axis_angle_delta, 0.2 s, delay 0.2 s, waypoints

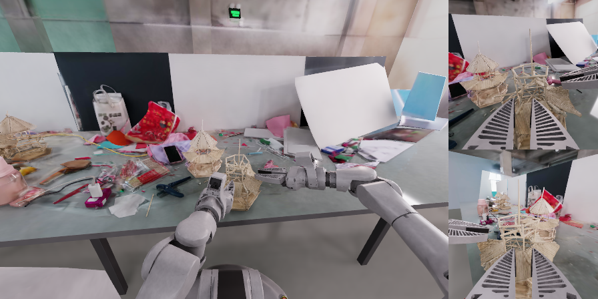R 368 -121 150, 47 84 -26, 87 -49 0, 31. L 311 18 151, 94 -22 -26, -26 -96 -10, 31. Base. Camera -245 26 583, 89 0 -46, 0 -100 0

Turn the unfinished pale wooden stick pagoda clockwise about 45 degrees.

right position: 1.5 2.5 -1.0; rotation: 0.47 0.03 -0.88 0.4; gripper: 3.2
left position: 3.0 -0.5 -1.0; rotation: -0.35 0.77 0.54 1.0; gripper: 3.2
base: -0.1 0.0 0.0
